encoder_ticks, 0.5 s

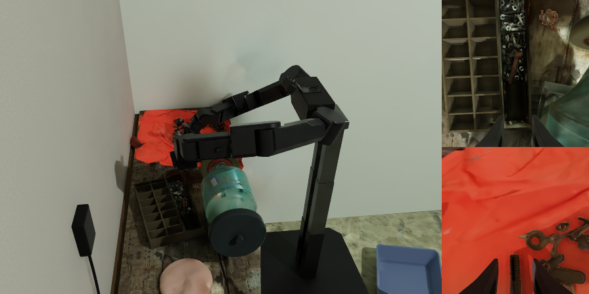R joints -44 35 52 -95 -49 -34 64, 541 -206 39, 57 10 -81, 17 -99 0, 29. L joints 110 -38 -125 47 104 -73 -56, 552 288 248, 6 -35 -94, -98 -21 1, 24. Camera 559 1501 1177, -10 -82 -56, -99 12 0
1548,2447,2641,972,1494,1666,2779,29,3302,1616,628,2588,3226,1213,1413,24

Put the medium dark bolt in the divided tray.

1549,2447,2648,975,1492,1672,2783,29,3306,1600,657,2597,3234,1212,1390,26
